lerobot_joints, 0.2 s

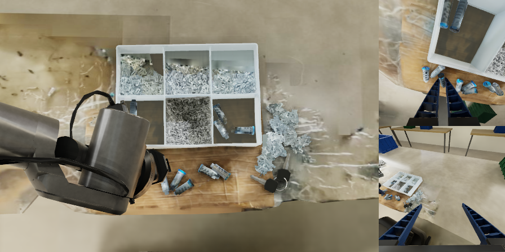R joints 50 -45 -71 -130 63 -66 51, 241 -413 239, 75 31 -59, 39 -92 0, 101. L joints -97 50 -100 -130 -102 -62 148, 227 89 15, 0 0 -100, 32 -95 0, 13. Camera 190 -2 893, 15 0 -99, 2 -100 0
{"right_j1.pos": 50.3, "right_j2.pos": -45.4, "right_j3.pos": -71.5, "right_j4.pos": -130.1, "right_j5.pos": 63.5, "right_j6.pos": -65.7, "right_j7.pos": 51.3, "right_grip.pos": 100, "left_j1.pos": -96.7, "left_j2.pos": 50.3, "left_j3.pos": -100.1, "left_j4.pos": -129.6, "left_j5.pos": -102.4, "left_j6.pos": -61.9, "left_j7.pos": 148.5, "left_grip.pos": 12}

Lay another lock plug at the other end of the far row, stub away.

{"right_j1.pos": 50.3, "right_j2.pos": -45.4, "right_j3.pos": -71.5, "right_j4.pos": -130.1, "right_j5.pos": 63.5, "right_j6.pos": -65.7, "right_j7.pos": 51.3, "right_grip.pos": 100, "left_j1.pos": -96.6, "left_j2.pos": 50.5, "left_j3.pos": -100.1, "left_j4.pos": -130.1, "left_j5.pos": -102.7, "left_j6.pos": -61.8, "left_j7.pos": 148.1, "left_grip.pos": 6}
